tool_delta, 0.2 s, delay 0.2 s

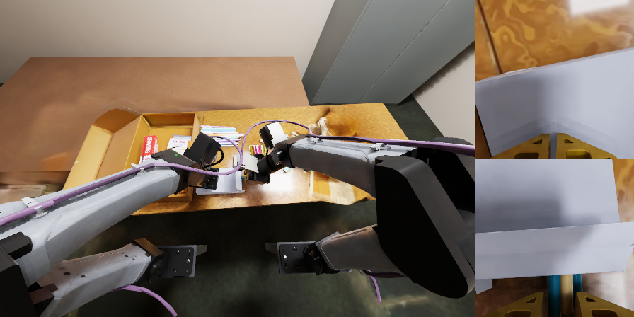R 38 532 203, -55 83 -2, 1 3 100, 14. L -102 524 190, 5 96 27, 99 -1 -15, 0. Camera 565, 1 89 46, 100 -1 0

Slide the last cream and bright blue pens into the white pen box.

R501507509498501499496 L489496508501496500500
